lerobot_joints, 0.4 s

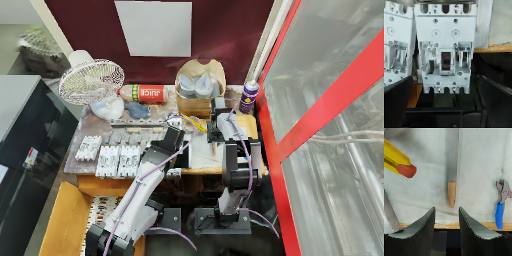R joints 3 102 69 -47 -1 3, 320 -117 55, 17 3 -99, 1 -100 -2, 31. L joints -23 59 50 -55 -9 -20, 201 72 137, 46 -2 -89, -1 -100 2, 87. Camera -81 9 921, 49 -2 -87, 0 -100 2
{"right_j1.pos": 3.4, "right_j2.pos": 102.5, "right_j3.pos": 69.4, "right_j4.pos": -47.5, "right_j5.pos": -1.0, "right_j6.pos": 2.9, "right_grip.pos": 35, "left_j1.pos": -23.3, "left_j2.pos": 59.4, "left_j3.pos": 49.6, "left_j4.pos": -54.6, "left_j5.pos": -9.3, "left_j6.pos": -20.4, "left_grip.pos": 100}

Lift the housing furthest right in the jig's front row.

{"right_j1.pos": 3.0, "right_j2.pos": 102.3, "right_j3.pos": 69.3, "right_j4.pos": -48.0, "right_j5.pos": 0.0, "right_j6.pos": 3.2, "right_grip.pos": 35, "left_j1.pos": -23.5, "left_j2.pos": 58.2, "left_j3.pos": 49.2, "left_j4.pos": -54.0, "left_j5.pos": -10.1, "left_j6.pos": -20.8, "left_grip.pos": 100}
